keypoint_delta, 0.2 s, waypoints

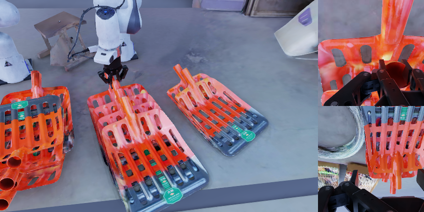R -676 411 712, 17 87 -45, 92 2 40, 88. L -177 690 855, 0 100 1, 89 0 45, 29. Camera 809, 3 69 72, 100 -4 0

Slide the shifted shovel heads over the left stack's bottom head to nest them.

L487492527472499490523499515
